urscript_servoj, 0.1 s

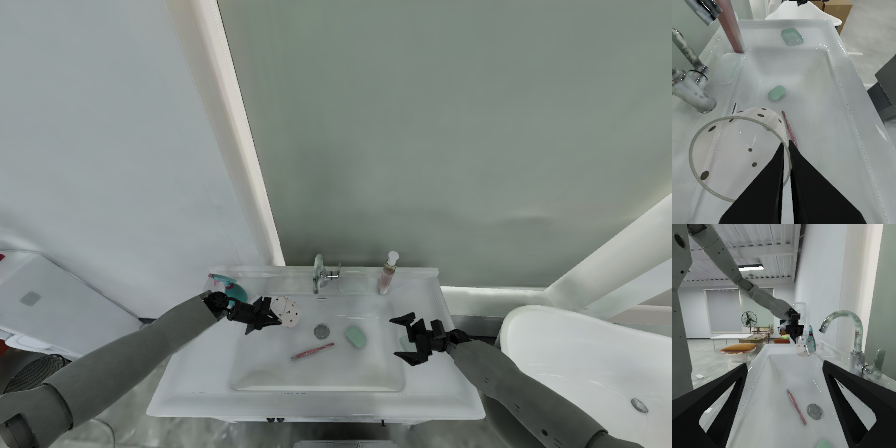R joints -6 -41 42 75 -59 38 77, 398 -129 322, 1 96 26, 100 -1 0, 89. L joints 23 59 -58 -83 25 -11 53, 461 245 268, 0 -79 -61, -100 0 0, 6. Torso joints -112. Base. Camera 159 58 1039, 71 -1 -71, 0 -100 1
servoj([-0.0965, -0.7144, 0.7392, 1.3095, -1.0234, 0.6710, 1.3501]) # right
rq_move(2) # right
servoj([0.3971, 1.0218, -1.0042, -1.4572, 0.4364, -0.1900, 0.9301]) # left
rq_move(238) # left
set_torso([-0.112])
set_base([0.000, 0.000, 0.0000])

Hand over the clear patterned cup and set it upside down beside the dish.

servoj([-0.0850, -0.7030, 0.7284, 1.3095, -1.0183, 0.6668, 1.3523]) # right
rq_move(0) # right
servoj([0.3329, 1.0303, -0.9921, -1.4648, 0.5295, -0.3050, 0.9349]) # left
rq_move(255) # left
set_base([0.000, 0.000, 0.0002])
